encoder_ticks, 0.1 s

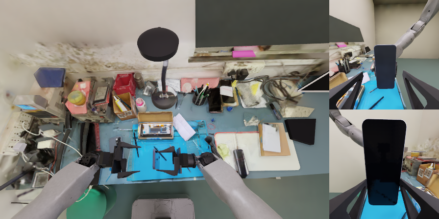R joints -17 -28 53 59 -46 39 67, 444 -16 166, 1 99 12, 100 -1 -1, 70. L joints 14 33 -47 -66 50 -36 73, 452 68 217, 1 -98 17, -100 0 0, 88. Torso joints -72. Base. Head 0 63. Camera 415 -54 774, 41 1 -91, -2 -100 -3
1860,1730,2654,2722,1522,2495,2813,70,2204,2424,1518,1296,2623,1641,2874,88,-72,0,0,2048,2048,2766

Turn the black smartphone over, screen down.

1861,1730,2648,2722,1525,2493,2814,50,2201,2416,1523,1294,2611,1646,2874,90,-72,0,0,2048,2048,2768
